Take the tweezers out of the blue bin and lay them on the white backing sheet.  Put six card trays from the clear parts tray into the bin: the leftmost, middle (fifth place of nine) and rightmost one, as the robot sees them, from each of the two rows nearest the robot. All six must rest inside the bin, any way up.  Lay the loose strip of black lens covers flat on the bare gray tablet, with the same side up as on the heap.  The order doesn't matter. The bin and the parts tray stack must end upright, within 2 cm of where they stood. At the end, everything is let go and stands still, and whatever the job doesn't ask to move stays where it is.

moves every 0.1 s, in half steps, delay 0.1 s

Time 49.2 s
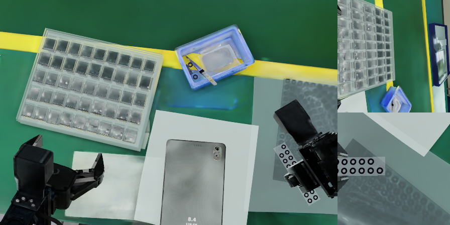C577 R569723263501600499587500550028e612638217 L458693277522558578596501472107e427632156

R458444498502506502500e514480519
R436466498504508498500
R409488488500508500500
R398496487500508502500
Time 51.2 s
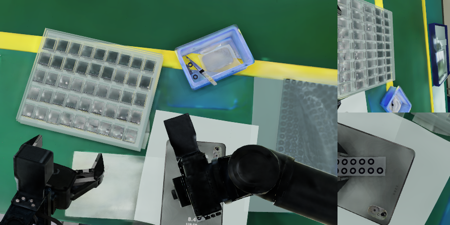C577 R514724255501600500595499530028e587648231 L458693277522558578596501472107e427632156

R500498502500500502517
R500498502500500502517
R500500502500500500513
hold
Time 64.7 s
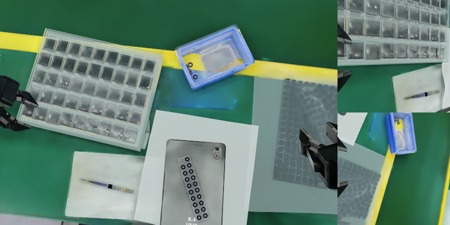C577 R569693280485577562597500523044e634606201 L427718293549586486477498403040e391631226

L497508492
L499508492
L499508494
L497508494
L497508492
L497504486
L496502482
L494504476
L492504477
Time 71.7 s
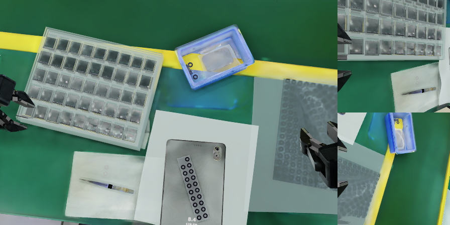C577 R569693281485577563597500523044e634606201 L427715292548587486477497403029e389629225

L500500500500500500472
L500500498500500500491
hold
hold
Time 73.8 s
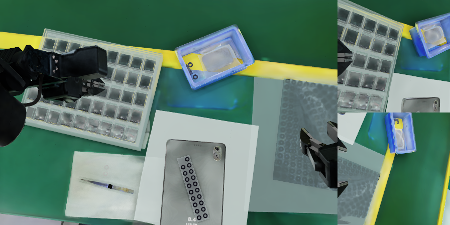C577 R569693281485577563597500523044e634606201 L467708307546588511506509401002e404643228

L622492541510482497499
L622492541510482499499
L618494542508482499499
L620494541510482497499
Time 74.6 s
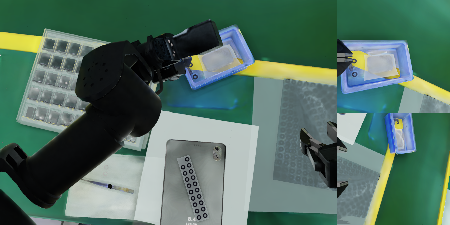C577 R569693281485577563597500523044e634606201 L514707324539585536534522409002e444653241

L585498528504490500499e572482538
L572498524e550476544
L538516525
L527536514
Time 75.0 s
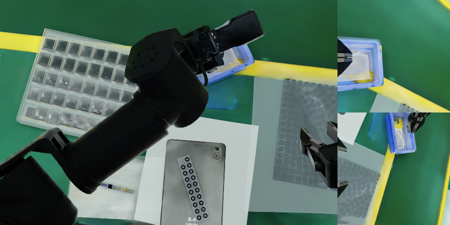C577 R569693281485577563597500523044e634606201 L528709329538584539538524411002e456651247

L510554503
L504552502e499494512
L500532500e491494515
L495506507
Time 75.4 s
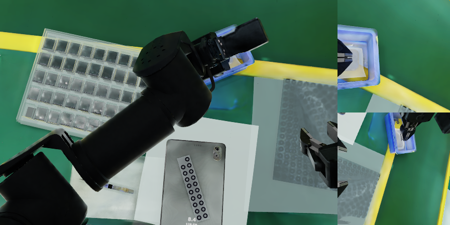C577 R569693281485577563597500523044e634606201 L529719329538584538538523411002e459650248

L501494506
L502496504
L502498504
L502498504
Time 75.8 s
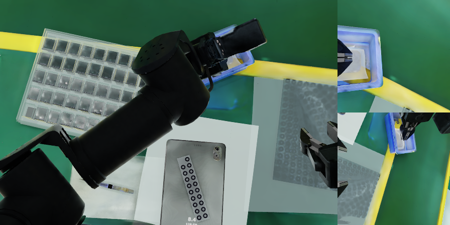C577 R569693281485577563597500523044e634606201 L529719329538584538538524411002e458650249

L502498502
hold
hold
L502498500500500500539
L500498500500500500539
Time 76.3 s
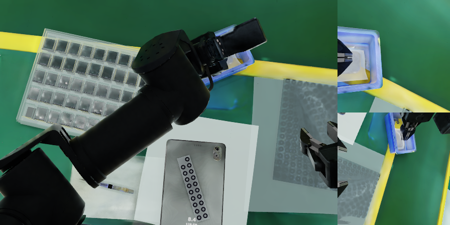C577 R569693281485577563597500523044e634606201 L529718329538584539538524411009e458650249

L500500500500500500531
L500500500500500500512
hold
hold
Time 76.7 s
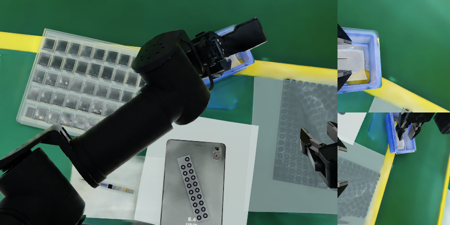C577 R569693281485577563597500523044e634606201 L529718329538584539538524411039e458650249

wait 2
L500478500
L500456500
L480442498500504500500
L457440492498508500500e432492520
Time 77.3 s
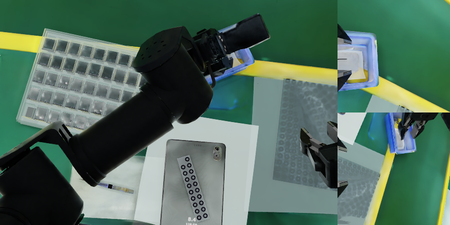C577 R569693281485577563597500523044e634606201 L529713329538584538538523410039e455649250

L420466485496512500500e395492516
L398486483496518500500
L383502476494520501500
L385504472494520501500
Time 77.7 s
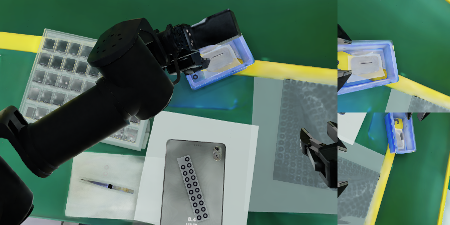C577 R569693281485577563597500523044e634606201 L512707324543585529526518405039e435647250

L383502472492518501500
L383504472492518501500
L383502474492518501500
L383504472492518503500
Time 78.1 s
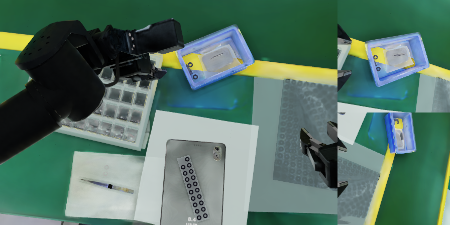C577 R569693281485577563597500523044e634606201 L490707318547586517513513402039e414641246

L383502474492518503500
L385502474492518501500
L381504475492516501500
L379504473492516503500
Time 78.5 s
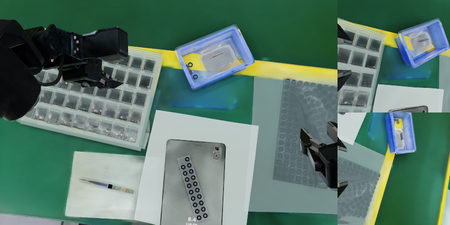C577 R569693281485577563597500523044e634606201 L472707313549587507500508400039e401634242

L379504473492518503500
L381504473492518501500
L381504475490516503500
L381504475490516503500
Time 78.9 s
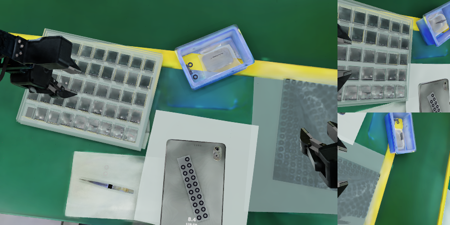C577 R569693281485577563597500523044e634606201 L447707307549587493484501401039e391625238

L400510479492514501500
L414520484494512503500
L451536490496506500500
L478548496e522532504
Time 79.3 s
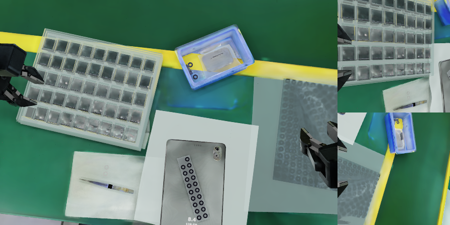C577 R569693281485577563597500523044e634606201 L430710303548587486476497403039e389623237

L498532496
L500510498
hold
hold
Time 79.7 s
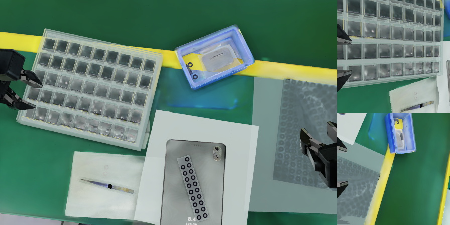C577 R569693281485577563597500523044e634606201 L430714303549586485476497403039e392626238

hold
L496512496
L495522492500498502500
L499522494
L501520494
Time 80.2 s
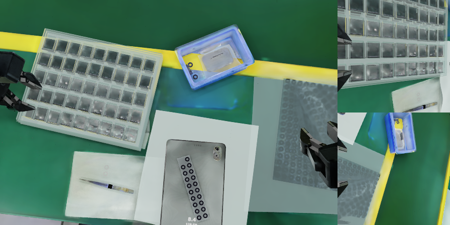C577 R569693281485577563597500523044e634606201 L429717302548587486477497403039e392627238

L499510492
L499506486
L496506480
L494506478
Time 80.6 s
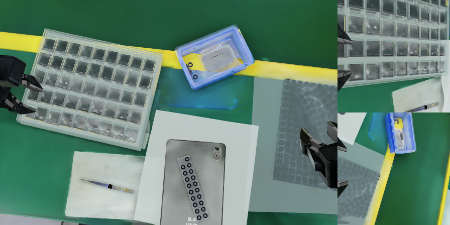C577 R569693281485577563597500523044e634606201 L429718301548586487477498403040e392627237

L495498484
L495492488
L498494504
L504498520
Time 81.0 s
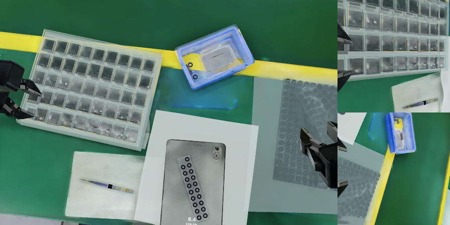C577 R569693281485577563597500523044e634606201 L429717299548587485477496403040e391626236

L506500526
L508500521
L504502526
L503504532
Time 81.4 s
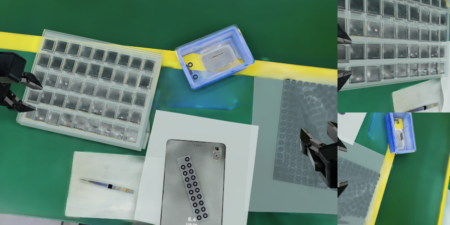C577 R569693281485577563597500523044e634606201 L429717303548587485477496403040e393627238

L502508524
L503512512
L500512500
L499512494
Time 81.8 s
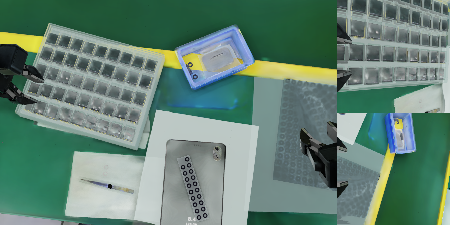C577 R569693281485577563597500523044e634606201 L429718307548586486477497403040e396629241

L499510490
L499508486
L500506482
L500504480
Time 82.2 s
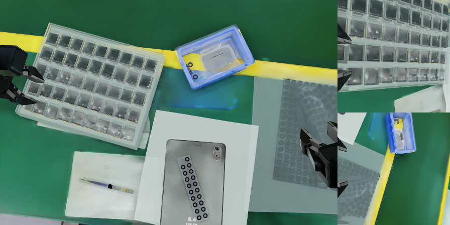C577 R569693281485577563597500523044e634606201 L430718307548587487477498403040e395629241

L498502482
L497500484
L497494486
L497488488
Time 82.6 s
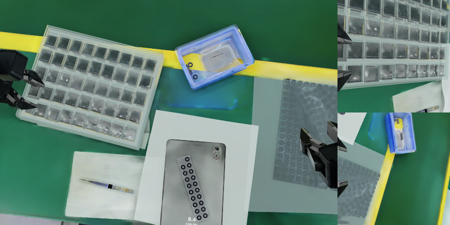C577 R569693281485577563597500523044e634606201 L430718304548587486477497403040e393628239

L497484490
L497482490
L495484488
L495486486
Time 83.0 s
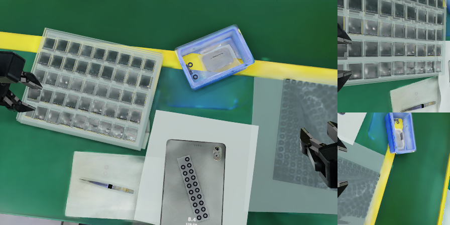C577 R569693281485577563597500523044e634606201 L430715302548587486477497403040e391626237

L495490484
L494492482
L497496488
L497500494
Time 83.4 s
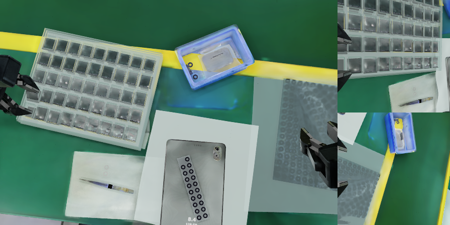C577 R569693281485577563597500523044e634606201 L429712299548587486477497403040e388623235

hold
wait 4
L497498494
L497496490
L495498488
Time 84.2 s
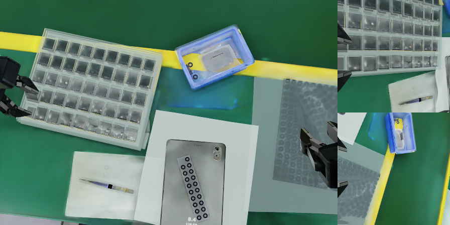C577 R569693281485577563597500523044e634606201 L429712298548587486477497403040e387622234

L497498488
L497498488
L497500488
L497494494
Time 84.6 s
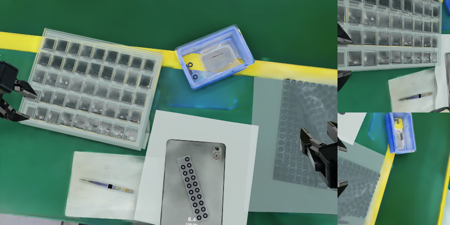C577 R569693281485577563597500523044e634606201 L428712296548587486477497403040e386621233

L498488498
L503488512
L506490524
L509502531
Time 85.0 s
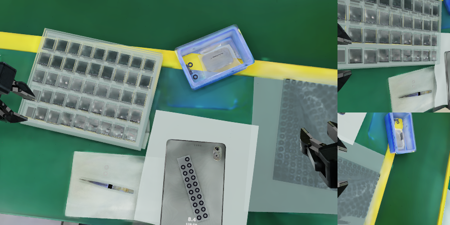C577 R569693281485577563597500523044e634606201 L428710297548587485477496403040e386621233

L509514533
L508520521
L507520511
L502512504
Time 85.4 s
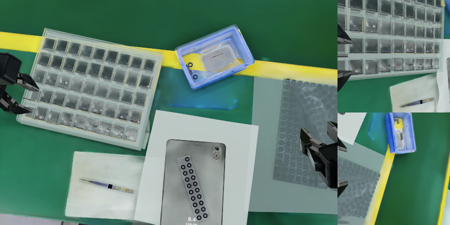C577 R569693281485577563597500523044e634606201 L429714301547587485477496403040e389624236

L504504504
L505498506
L504498504
L504498504
L504498504
L504498504
hold
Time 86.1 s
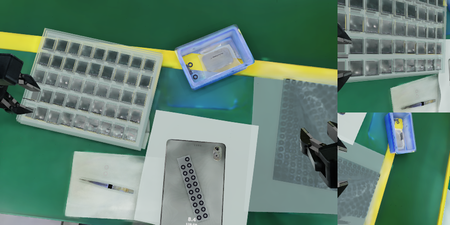C577 R569693281485577563597500523044e634606201 L429715301548587486477496403040e390625236

hold
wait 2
L500500500500500500460
L500500500500500500460
L500500500500500500472
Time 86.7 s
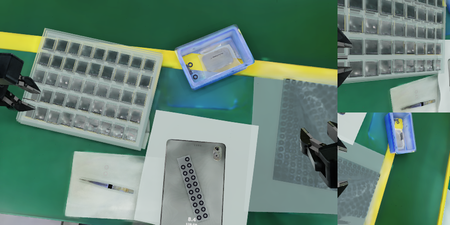C577 R569693281485577563597500523044e634606201 L429715301548587486477497403009e390625236

L500500500500500500491
hold
hold
hold
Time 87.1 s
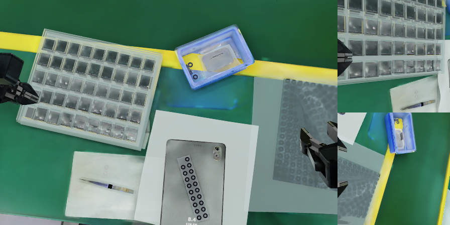C577 R569693281485577563597500523044e634606201 L429715301548587486477497403002e390624236

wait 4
L500478500502498500499
L500458500
L533458511506488501499
L568470520508480501499
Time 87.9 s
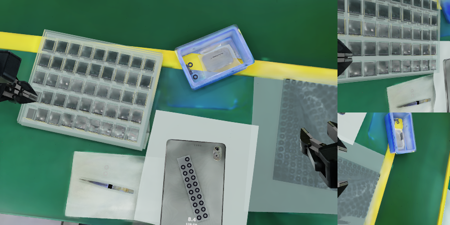C577 R569693281485577563597500523044e634606201 L430710302548587488480498402002e388623235

L602484521510480499499
L609492526510480499499
L619496525510482497499
L619496529512482499499
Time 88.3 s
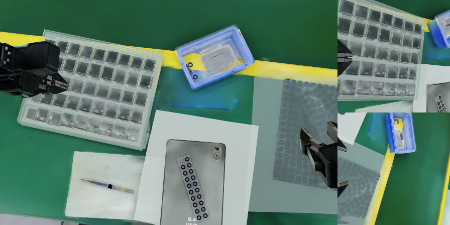C577 R569693281485577563597500523044e634606201 L451708307548588503497505400002e391627235

L619494529512480499499
L621492527510480497499
L619494529510480499499e576564519
L619494529510480499499e588562522
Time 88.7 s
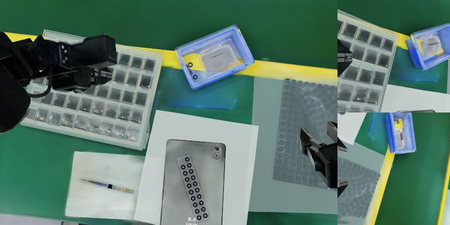C577 R569693281485577563597500523044e634606201 L473708314545588517512513402002e403637239

L623494527510480497499
L619494529510480499499
L619496529510480499499
L619496529510480499499
